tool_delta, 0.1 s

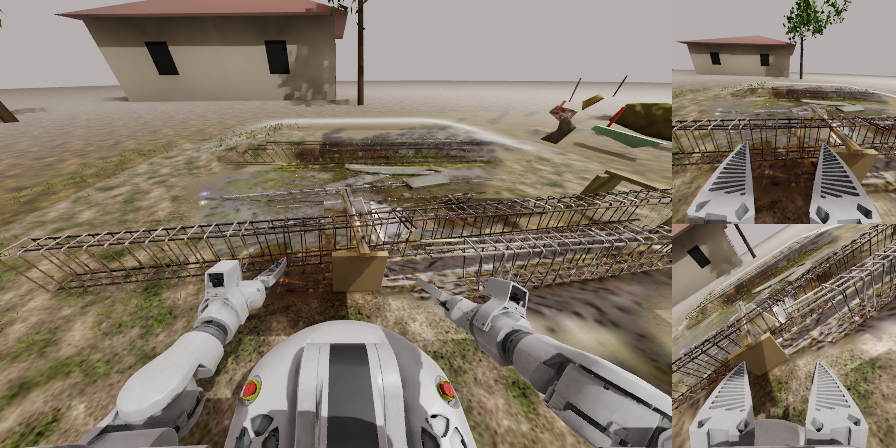R 294 499 303, -1 63 78, 86 40 -31, 119. L -221 434 366, 0 34 94, 100 -3 1, 119. Base. Camera 985, 0 62 78, 100 1 0

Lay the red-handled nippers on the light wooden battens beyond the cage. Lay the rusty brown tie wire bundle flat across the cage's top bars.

R500500500500500500499 L500500500 B510500500
